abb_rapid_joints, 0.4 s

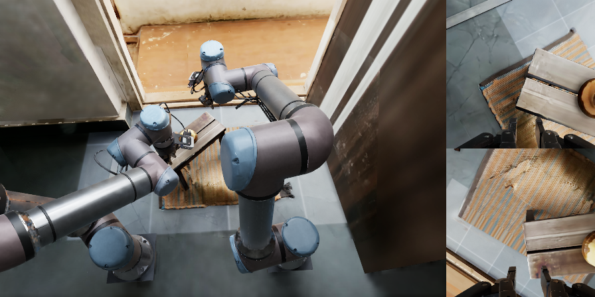R joints 100 -74 100 -122 -92 -21, 566 -49 155, 11 -1 -99, -53 85 -7, 33. L joints 42 -106 136 -123 -86 72, 334 132 121, 7 1 -100, 87 -49 6, 26. Camera -153 -41 1055, 49 -3 -87, -6 -100 0
T_ROB_R: MoveAbsJ [100.4,-73.5,99.9,-121.9,-91.6,-21.1], vmax, fine, tool0;
T_ROB_R: g_MoveTo 32.8;
T_ROB_L: MoveAbsJ [41.7,-105.6,136.4,-123.4,-86.0,72.1], vmax, fine, tool0;
T_ROB_L: g_MoveTo 25.6;

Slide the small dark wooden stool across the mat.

T_ROB_R: MoveAbsJ [106.3,-54.8,83.2,-117.5,-90.2,-24.8], vmax, fine, tool0;
T_ROB_R: g_MoveTo 11.8;
T_ROB_L: MoveAbsJ [39.2,-95.0,137.5,-132.3,-89.7,90.9], vmax, fine, tool0;
T_ROB_L: g_MoveTo 8.2;
